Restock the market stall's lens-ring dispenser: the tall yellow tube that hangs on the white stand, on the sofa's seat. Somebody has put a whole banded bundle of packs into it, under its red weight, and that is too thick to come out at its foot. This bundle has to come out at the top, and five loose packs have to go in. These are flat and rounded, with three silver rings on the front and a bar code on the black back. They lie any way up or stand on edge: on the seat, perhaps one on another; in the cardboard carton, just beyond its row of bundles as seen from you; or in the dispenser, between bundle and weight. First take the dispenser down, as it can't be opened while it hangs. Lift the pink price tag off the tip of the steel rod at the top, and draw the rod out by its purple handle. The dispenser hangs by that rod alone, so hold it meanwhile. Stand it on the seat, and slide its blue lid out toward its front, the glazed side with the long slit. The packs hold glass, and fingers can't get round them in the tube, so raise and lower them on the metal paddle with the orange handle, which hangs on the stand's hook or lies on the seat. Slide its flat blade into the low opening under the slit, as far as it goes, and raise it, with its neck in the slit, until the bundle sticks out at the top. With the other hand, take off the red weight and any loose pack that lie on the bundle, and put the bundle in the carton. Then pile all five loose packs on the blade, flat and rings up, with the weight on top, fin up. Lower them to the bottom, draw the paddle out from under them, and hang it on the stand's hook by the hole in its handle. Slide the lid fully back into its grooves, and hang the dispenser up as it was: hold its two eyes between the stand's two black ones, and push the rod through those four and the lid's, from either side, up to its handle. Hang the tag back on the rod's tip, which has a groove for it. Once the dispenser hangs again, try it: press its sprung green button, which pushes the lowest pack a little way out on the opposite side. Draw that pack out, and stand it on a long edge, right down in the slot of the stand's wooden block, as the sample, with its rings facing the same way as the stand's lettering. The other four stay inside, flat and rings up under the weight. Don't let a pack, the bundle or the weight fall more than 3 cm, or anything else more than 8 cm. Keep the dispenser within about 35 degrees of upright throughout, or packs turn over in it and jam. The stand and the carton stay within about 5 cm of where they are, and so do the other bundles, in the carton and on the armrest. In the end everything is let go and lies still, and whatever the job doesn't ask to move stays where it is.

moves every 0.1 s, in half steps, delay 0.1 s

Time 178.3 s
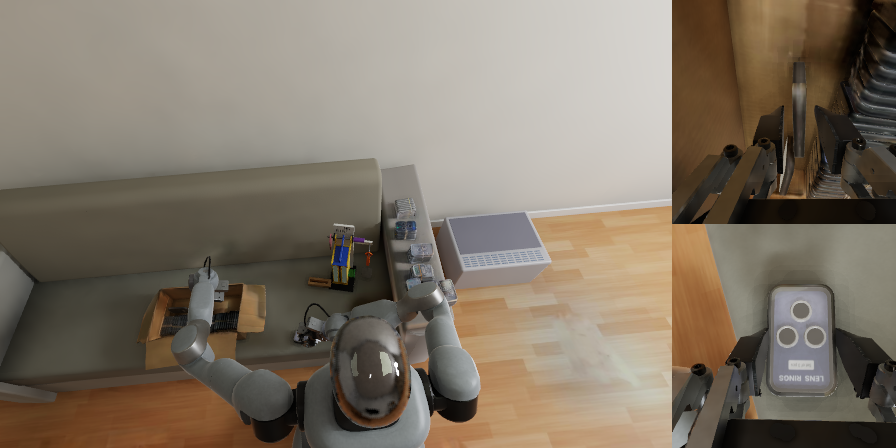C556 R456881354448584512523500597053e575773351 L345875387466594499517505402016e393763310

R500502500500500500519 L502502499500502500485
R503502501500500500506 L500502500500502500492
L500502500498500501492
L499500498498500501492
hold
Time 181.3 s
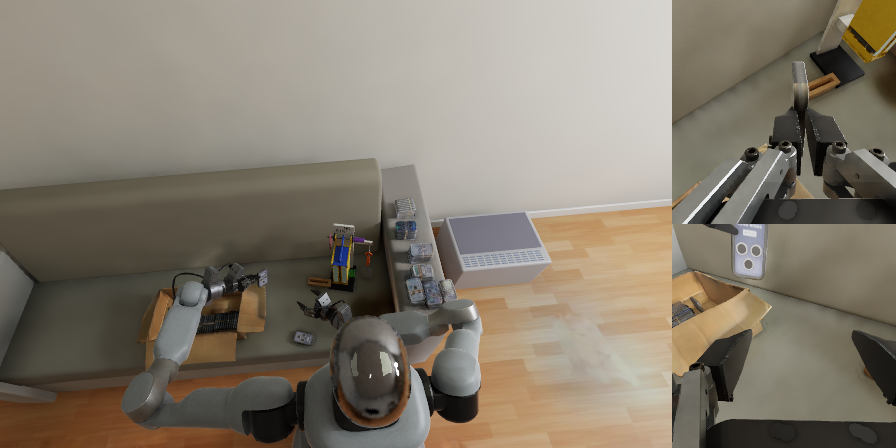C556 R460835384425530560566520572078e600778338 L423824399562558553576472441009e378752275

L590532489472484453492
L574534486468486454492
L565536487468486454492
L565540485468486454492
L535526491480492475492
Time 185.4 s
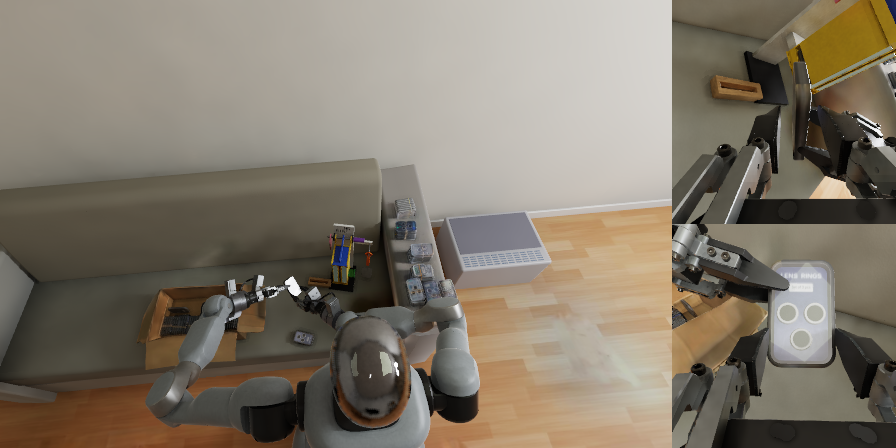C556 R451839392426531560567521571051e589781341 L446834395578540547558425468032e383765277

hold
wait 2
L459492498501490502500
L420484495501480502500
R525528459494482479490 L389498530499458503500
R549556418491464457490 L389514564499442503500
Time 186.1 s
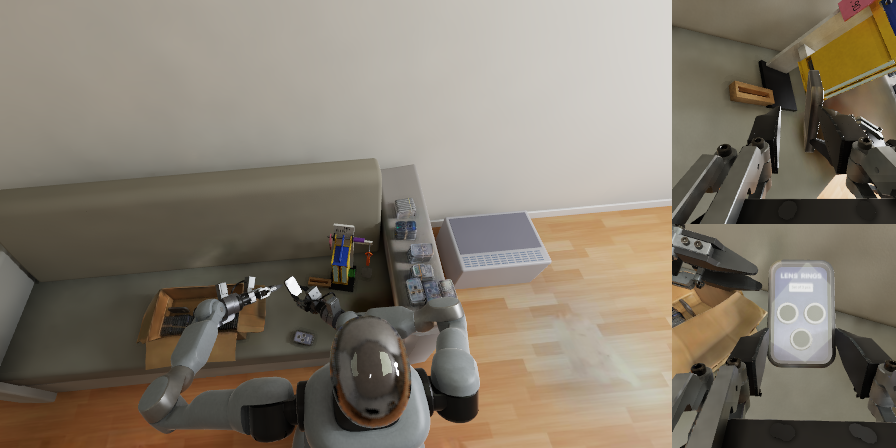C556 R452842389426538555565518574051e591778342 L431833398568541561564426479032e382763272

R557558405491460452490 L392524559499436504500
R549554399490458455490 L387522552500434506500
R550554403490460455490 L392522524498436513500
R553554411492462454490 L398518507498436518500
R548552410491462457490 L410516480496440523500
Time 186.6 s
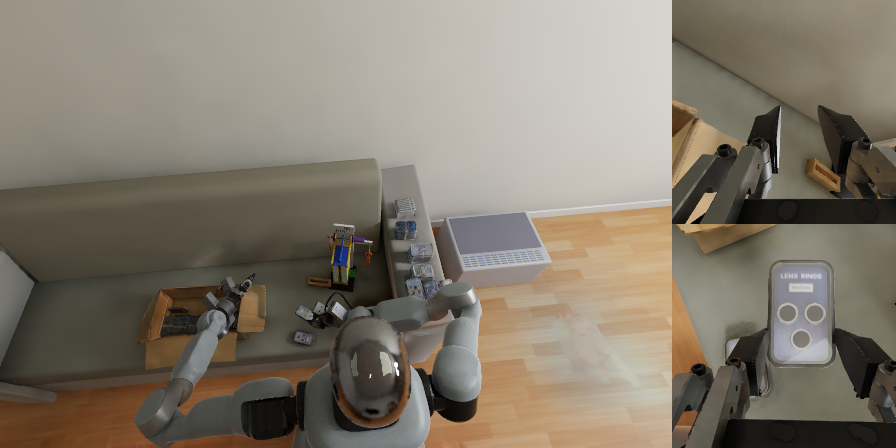C556 R468859366437573525538502592051e597766350 L399840409515546587571434523032e382763265

R544552411491464458490e464466535 L412512464496442525500
R524528449496480476490 L416514450492444526513
R504506482498492494490 L414518446491442527513
R501500496 L411526447482444521508
Re485478516 L404532452477446513500
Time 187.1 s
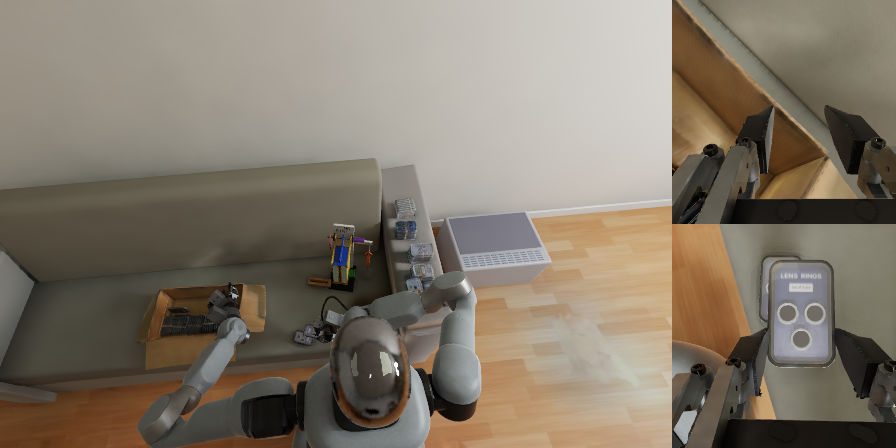C556 R474865355448585512523500597051e593760355 L374847395456552574560456567044e385767264

Re482474519 L390524466472450506500
L388534468466454500500
R499502496 L383534477463456492500
L384540478460458485500
Re482476515 L380538480460458485500
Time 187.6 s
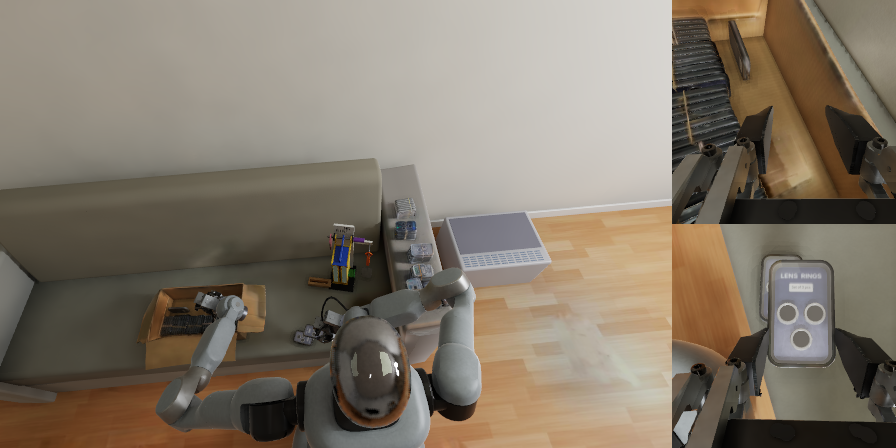C556 R474865354449585512523500597051e591757357 L347856387437571530526483595044e390775279

Re481474518 L379538476460458485500
R501500504 L424526479475474490500
L466508483493488498500
L494506489
L502504499
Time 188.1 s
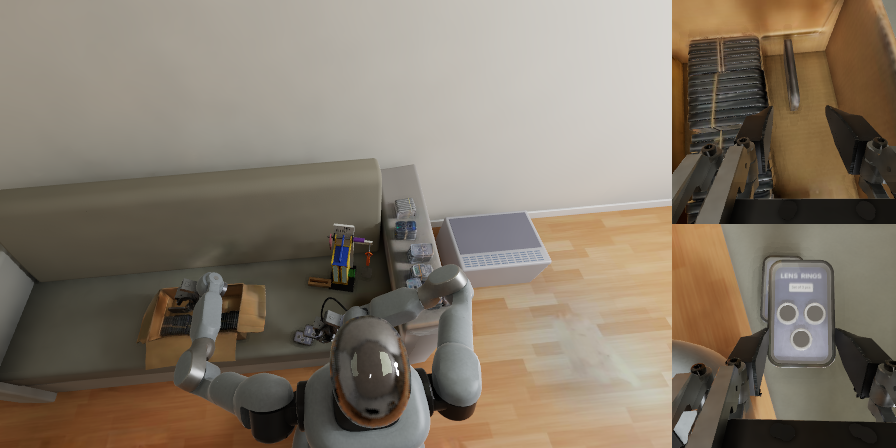C556 R474866354448585512523500597051e590755358 L331861385438578506507498600044e395776296

L501502497
hold
hold
hold
hold
R475514496501502497490 L483520500500500500484
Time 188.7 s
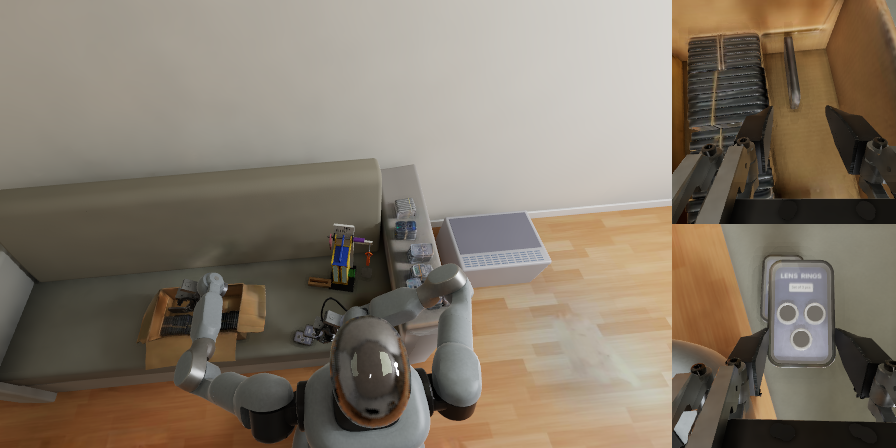C556 R474865354448585512523500597051e587756358 L331861384438579506507498600044e396777298

R449528493 L465540502500498500484
R438536487499502498490 L458548496497498499485
R447540494499504496490 L459544494497498499493
R470540498 L463536492
R489536500 L475530494
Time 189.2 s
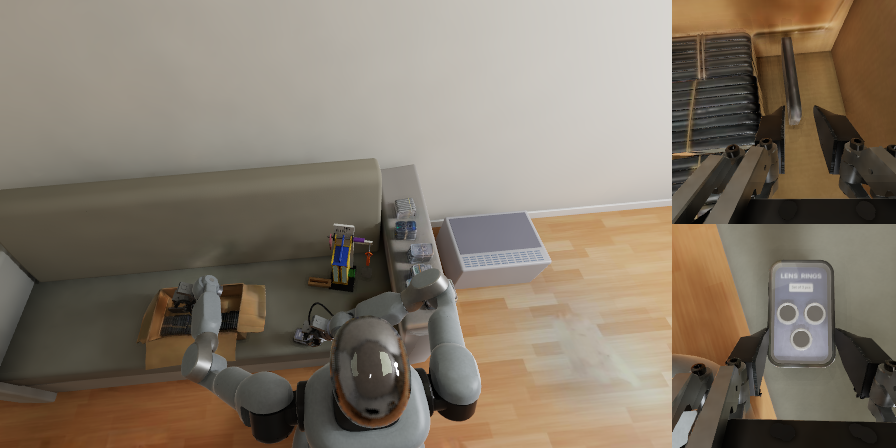C556 R461873353450586513525500597051e577762358 L323871385439579506507498600025e399777304

R501532502 L477526496
R501524496 L478524497
R501512497 L485514495
R501506497 L494504494
R501502496500500500522 L497500499500500500476
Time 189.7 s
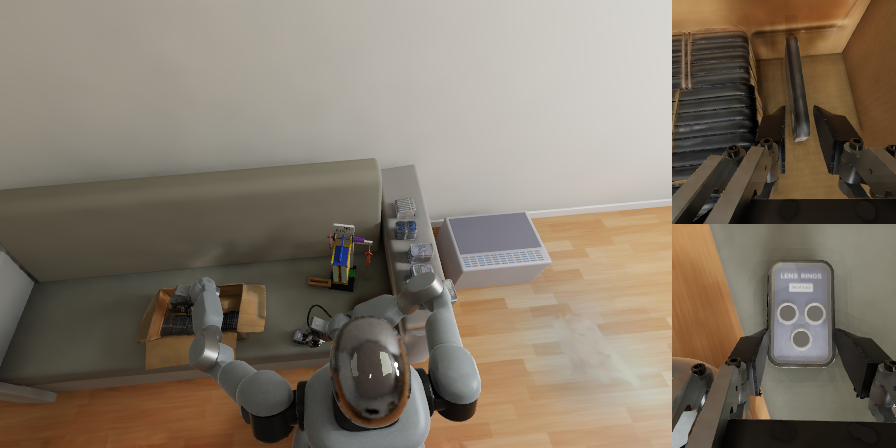C556 R462878353451586513525499597051e574765357 L319876385439579505506499600024e403777310

R501502496500500500522 L499498503500500500476
R500502494498500501519 L501498502500500500487
R500502494498498501506 L501500502500500500492
L501500502500500500492
L500500500500500500492
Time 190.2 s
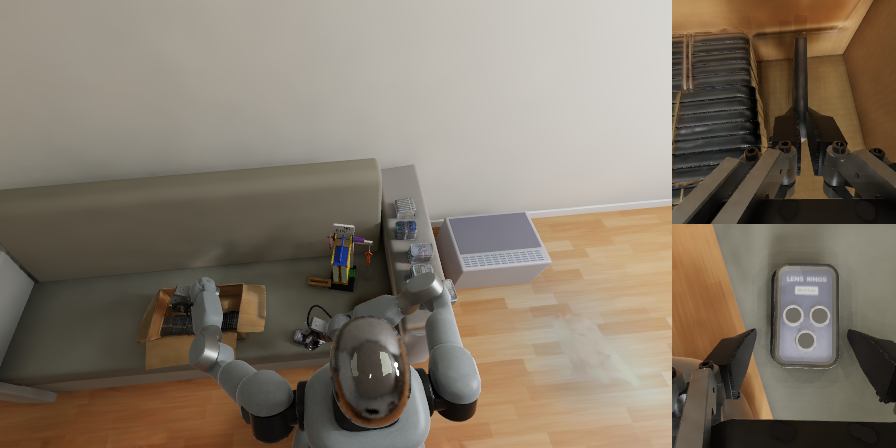C556 R461878352451586513525500597072e575763357 L319876385439579505506499600009e402777310

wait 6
R501460504502500499500
R502422506506498500500
R503410526527482503500 L519464499
R514422539544470503500 L538428499501502502492
R529442545550466503507 L569408520510512509492
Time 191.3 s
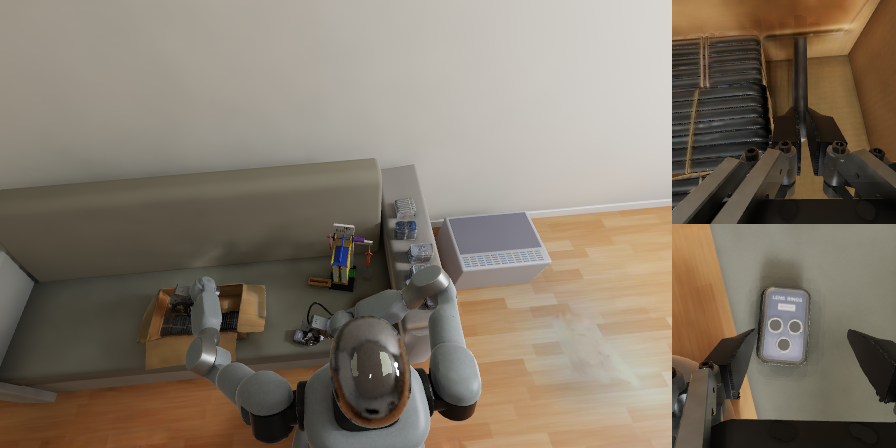C556 R464863359448582523514481597072e578755360 L321869382438578503505500600009e399777303

R528450543552464502507 L601408531514520514492
R532456546553466500505 L624414530514526516492
R530456547552466502500 L624412530516528520492
R530456547550466503500 L626416524516530520492
R532460548549468501500 L630422523515532518492
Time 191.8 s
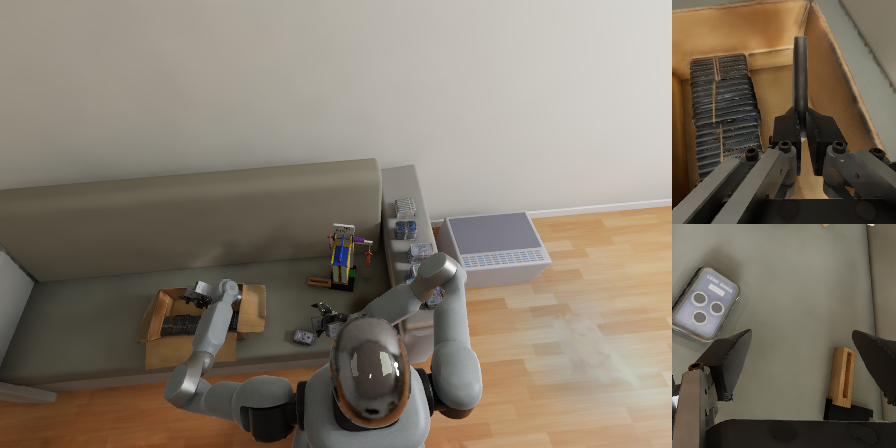C556 R470850372435564541487437576078e582742364 L347845387428565525525491596009e390775283

R530458549549470501500e520466503 L632434524512538515492
R530460549549470501500e523470500 L638444529511544513492e491492465
R532462552549470501500 L641464532507554508492e489488464
R530462553549470501500 L645480537503562503492
R532462554549472501500 L640494539500568500492
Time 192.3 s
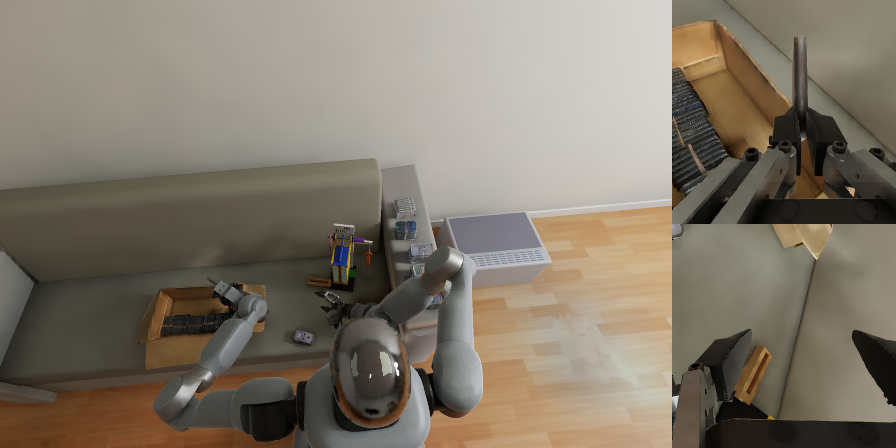C556 R476838384420541544472410533078e586733365 L380832395440554560564488576009e386770274

R531460555549472501500 L639508543497572497492
R519478536527484499500 L632514541495574498492
R511496517508496497500e514500497 L631514539495574498492
Re516508496 L625512540495572498492
L621512539495570498492
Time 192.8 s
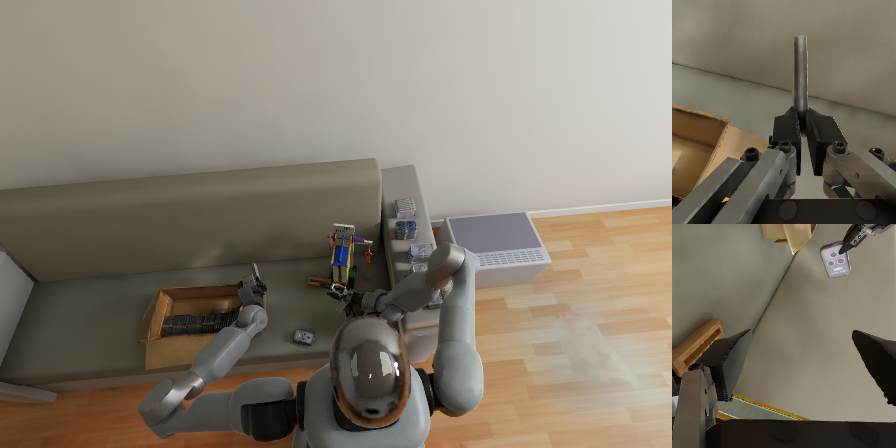C556 R481833391415532541469405509078e587729365 L418835407494557582598487516009e382762272

R496498499 L606510521495570498492
R496500499 L598510507494568496492
R497500499 L584510484493566498492
L578506474493566498492
L572506459492564496492
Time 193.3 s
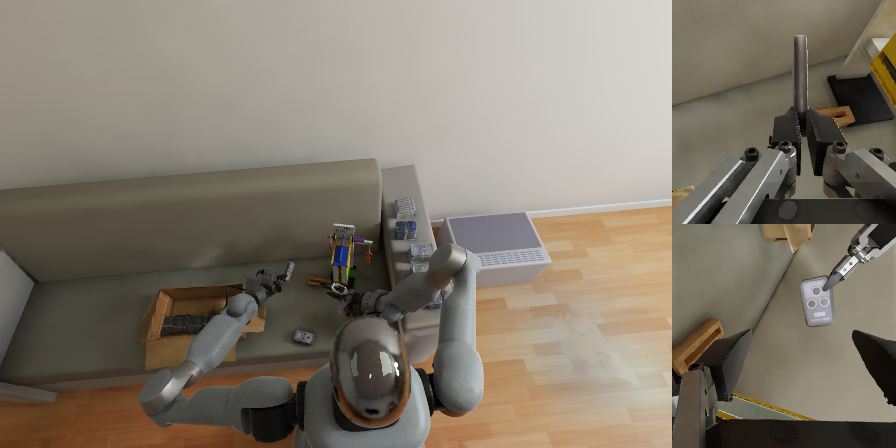C556 R480833391414532541469405510078e588729365 L447836405547561564586483453009e381760280

L566504455492564496492
L566506448490564497492
L565504451490562497492
L533504475495534498492e517518536
Re508506497 L503502501499506498492e508512510
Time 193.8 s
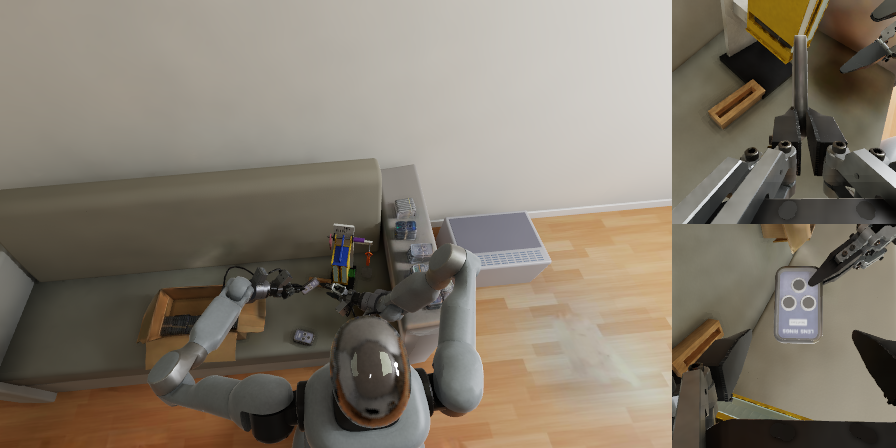C556 R480833391414532541469405509078e588730365 L464837393574562526550476417009e383761290

Re508506497 L494502502
hold
hold
hold
R480508509501502502500
R460516519
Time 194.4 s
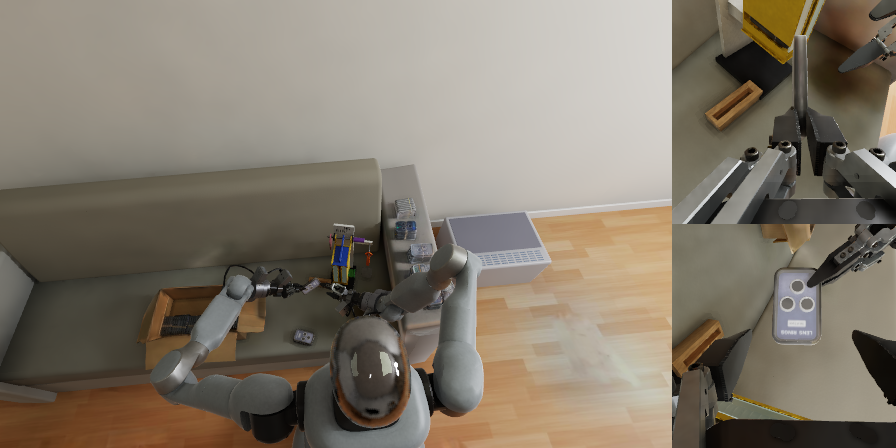C556 R479834392415531541470405510078e587731365 L463837393574562527550476417009e384762291

R451518518499500504500
R454516521
R464514519
R469508515e496526495
R484506508e507520495
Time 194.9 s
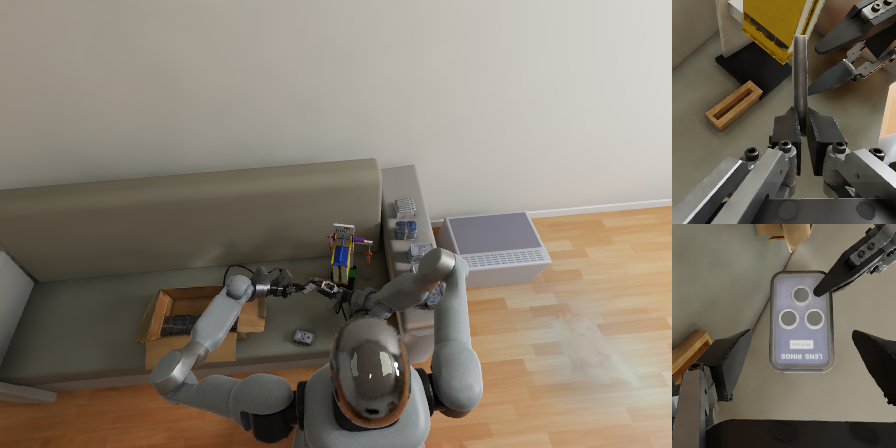C556 R468838396414530541471405510078e581737365 L463837393574562527550476417009e384762291

R498502505
R501500502500500500460
R500500500500500500460
R500500500500500500460
R502500499500500500460
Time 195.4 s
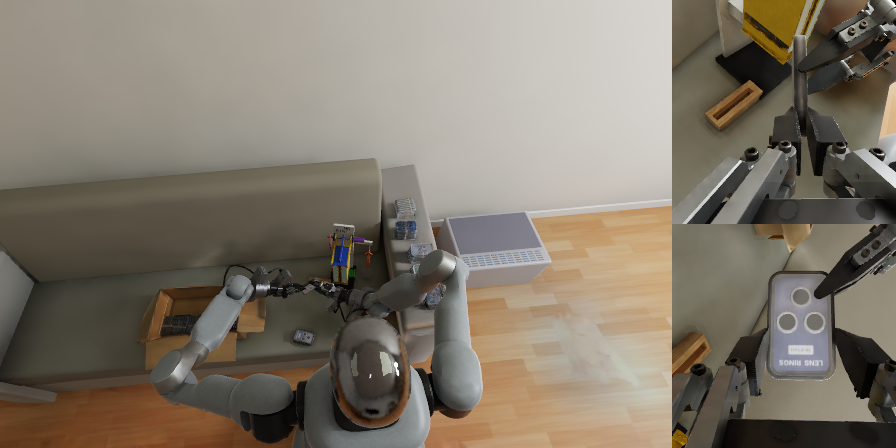C556 R468838396414530541472405510051e582739365 L463837393574562527551476417009e384762290

R502500499500500500460
R502500499500500500460
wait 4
L501500502501500502524
L501500502501500502524
L500500500500502500519
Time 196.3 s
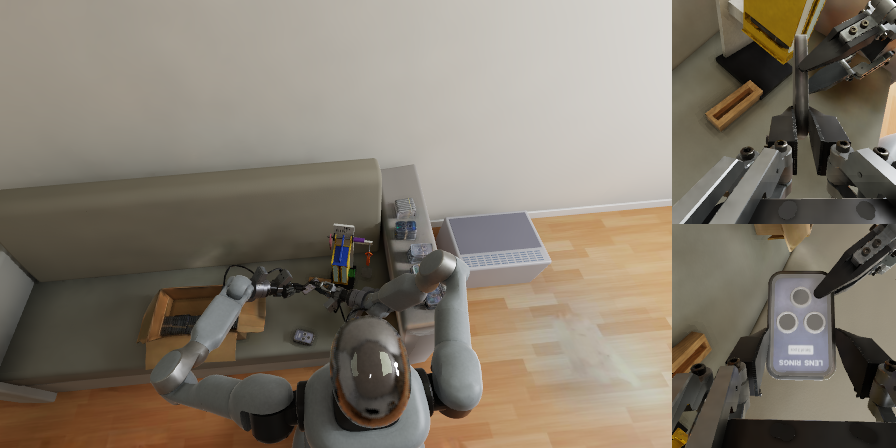C556 R468838397414530541472405510051e582739365 L463837393574562527551476417027e384762291

L500500500500502500505
hold
hold
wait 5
L478474497498496501500
L456446495496492501500
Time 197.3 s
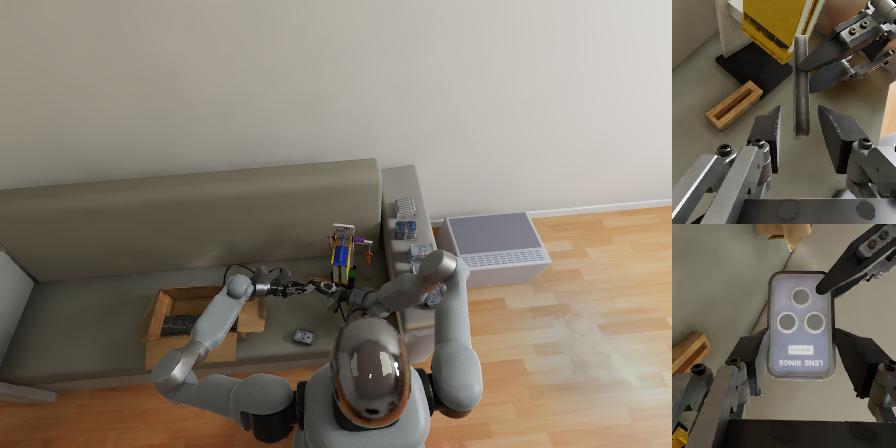C556 R468838396414530541472405510051e583740365 L462836393573563526551475418032e384761291

R504516482476514498490 L474420535490472502500
R508532463452530498490 L515410571484456502500
R505532449444532499490e539526486 L543404578484456504500
R504532447444532499490e539528484 L543404576485456505500
R505526456445534501490 L548406549504458516500
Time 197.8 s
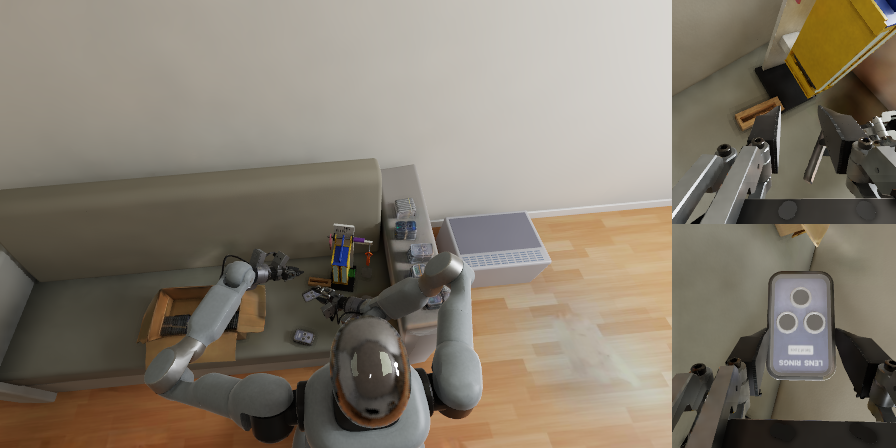C556 R471847389426549545476417551051e588743363 L463815409559569542577466446032e383757294

R502526452447532500490 L545412524519456529500
R506528457449532499490 L573420495529462532494
R506528457449532499490 L591420486536464536494e530508566
R506528459449532499490 L598458507517470530500e559510617
R505526460451530499490 L598494535500474523500e593512649
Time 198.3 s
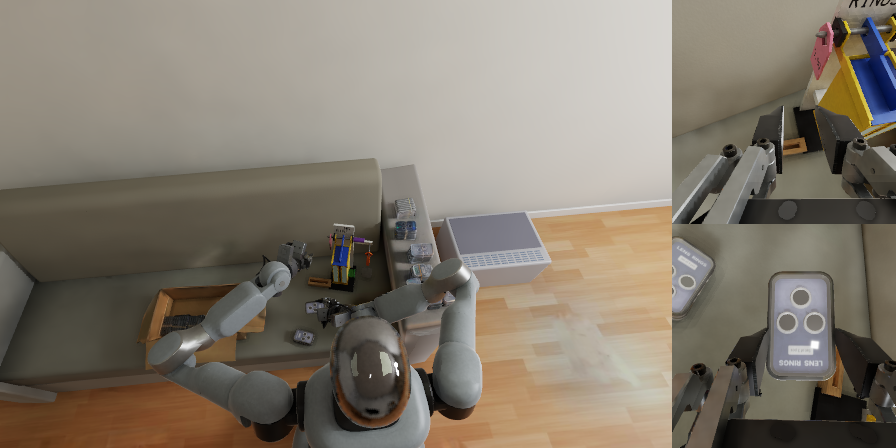C556 R473856376439571536497453588051e592749359 L475800415521570568596497473027e388752309

R505528462451530499490 L580522562485480512500e601504638
R507528466451530499490 L550542578479480506500
R508530469452532498490 L512526555488486502500
R508530469452532498490 L496510518496496501500e506464521
R505516483472518499490e494502502 L488502502e490464508
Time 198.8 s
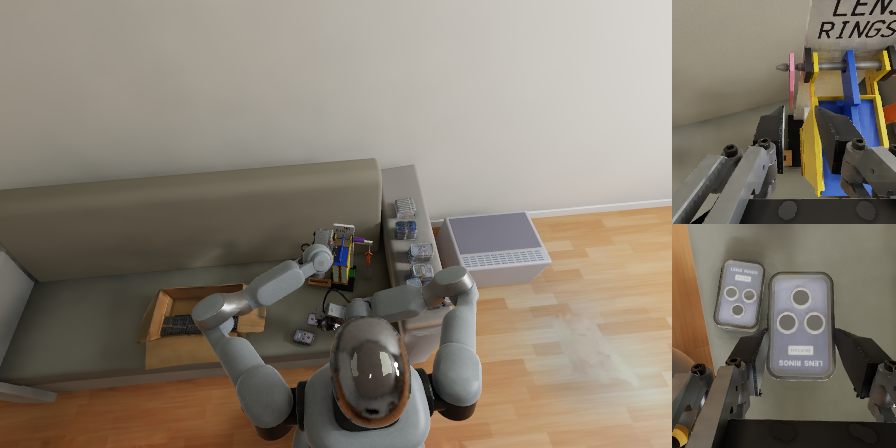C556 R475864364448584514522498597051e594755357 L488806426510577562599500485027e406753332

R502504506494506500490e493488509 L494498502
R501498508 L497504499
R501500504 L497502499
R502500506
R500498506
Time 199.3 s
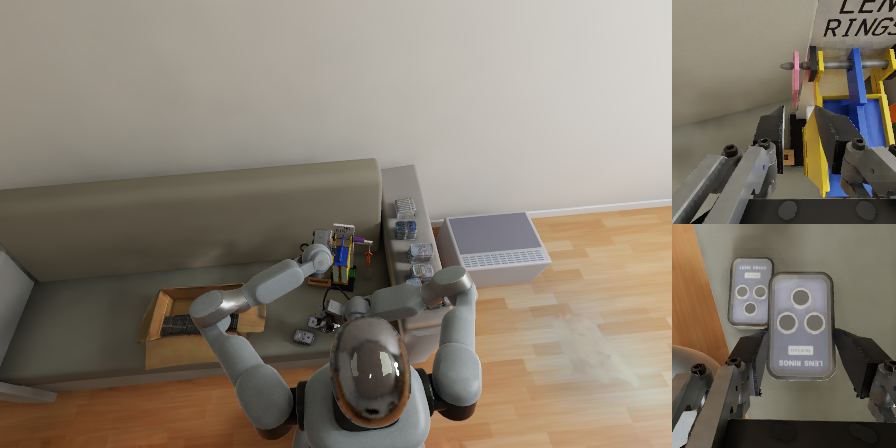C556 R475864364449585513525501597051e593756357 L488805426509577563599500485027e405750333

R501498504
hold
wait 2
R472510482 L503522514497498499493
R444520463 L506544530497496499493
R427526446500500500490 L508550533498498501494
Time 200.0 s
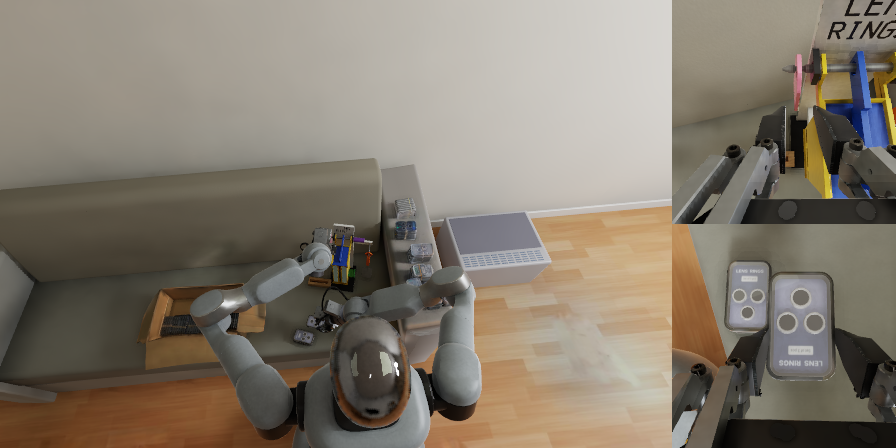C556 R470866362449585513525500597051e589758357 L488808430509578562599500486021e406749334

R431528451 L504544528e518484521
R453534464e444526497 L503532525e511472519
R474540480e458518496 L500522523
R495540498 L502514512
R499532498 L501506504
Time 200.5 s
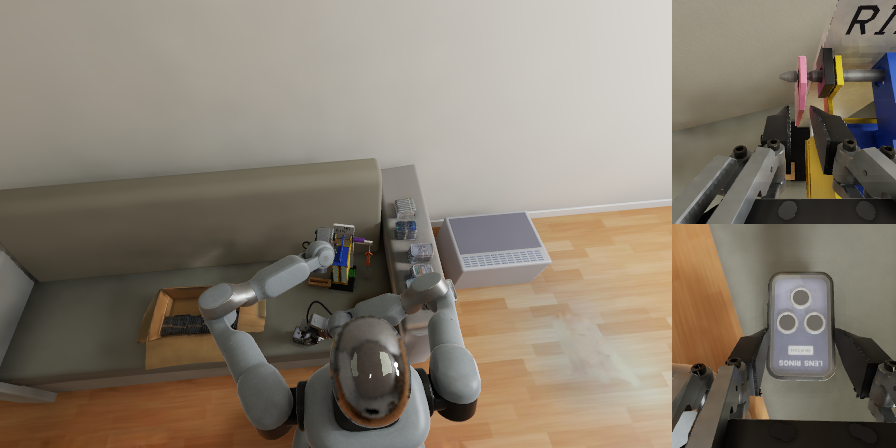C556 R460874355449585514526500597051e577765356 L489816435508578562599500486019e410748338

R499516498 L504502501500500500482e500484506
R499506496 L504502499500500500482e500484506
R499502496 L503498501502500499491
R499502496
R499502496 L504500499
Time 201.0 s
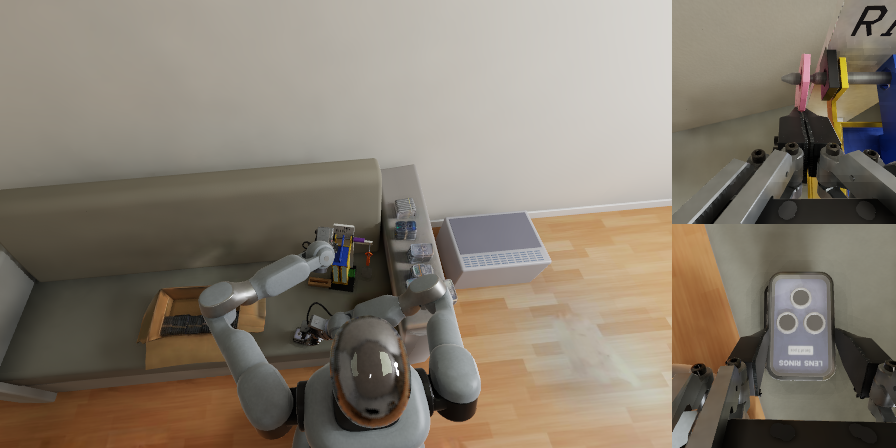C556 R460876355449585514526500597051e576766355 L489817435508578562599500486004e410747338

R499502496
R499500496500502500522
R499500498500502500522
R499498498500500500519
R498498501501500502506
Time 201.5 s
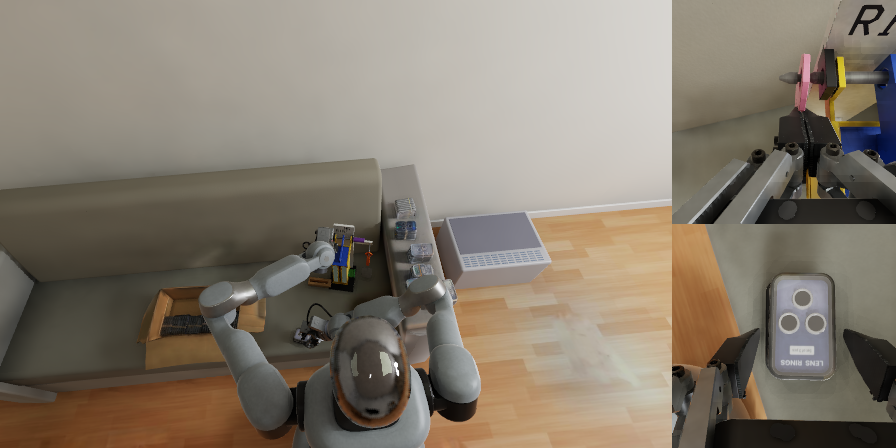C556 R460876354449585514526500596071e576767355 L489817435509578562599500486004e410746338

hold
hold
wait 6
R501460502 L500492500
R503422503 L500484500
R511392526501498508500 L484488502
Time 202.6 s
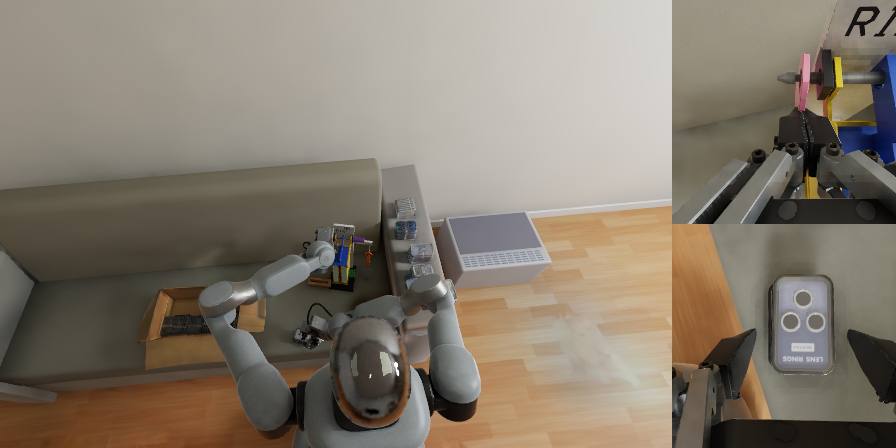C556 R461869354449585515527500596072e581762356 L490815435509578562599500486004e409745338

R527386539501496515500 L468494505e483472494
R544386556502496518500e586408515 L458508502501508502498e469468484
R542384557501494521500e587406506 L459516498503520503498
R549390559502494518500 L460540485504538505498
R551392558502496518500 L469554473504554505498
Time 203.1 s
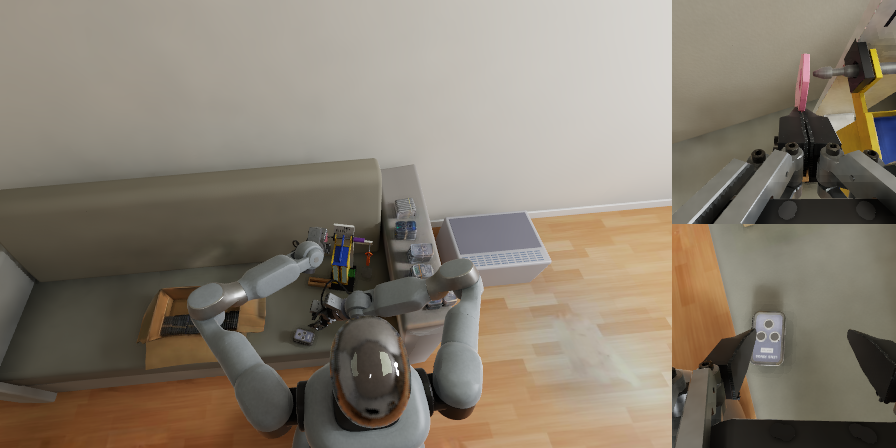C556 R471841367435575512522504597072e600744358 L482818434519576562595501469004e402740333

R550390561502496518500 L467562467504556505498e459470464
R550392567504496518500 L464562472505554507498e472470476
R555400576505500515500 L465562479505554509498
R562408582507502512500 L467562480505554507498
R568422588510504509500 L469564484506552506498
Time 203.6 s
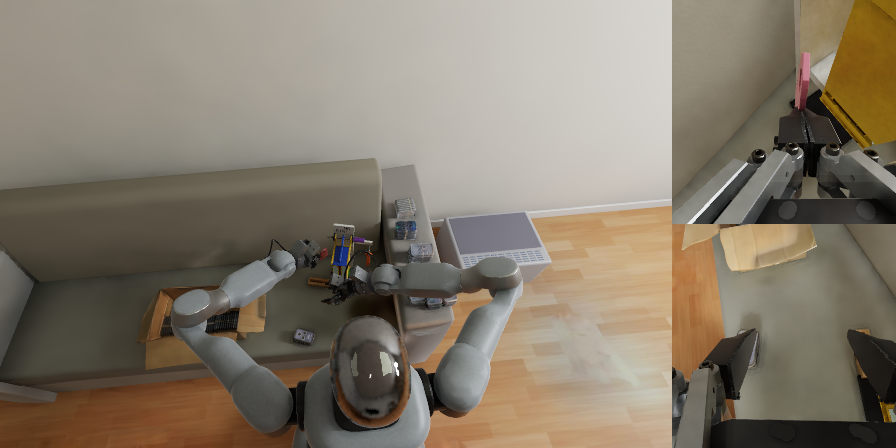C556 R485815383425565512519505598072e619730350 L478834425547575547564507424004e396737328

R575432596510506505500 L468564488506550506498
R581444598510508503488 L476568485505552507498
R581448607511510502488e535486466 L476570487505552507498
R583456606511510500476e528492471 L475570490506550506498e543546531
R583456604511510500482 L475572490506550506498e552554532
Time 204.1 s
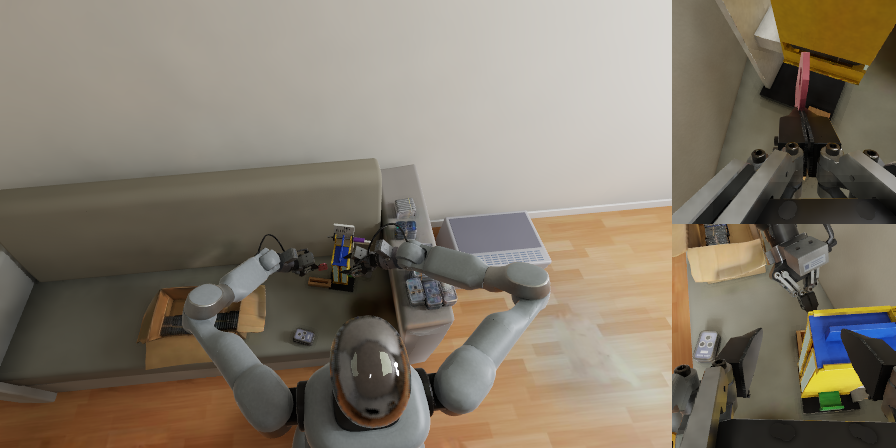C556 R505801407424561522525497597056e629724342 L475849419563575522517514402004e404741334

R584474601507502502489 L478570491506550506498
R583492600501494504500 L477568496507550508498
R585518599495486504500 L475544503504524505498
R583536593489480506500 L476518511
R557532564494492502500 L485502505
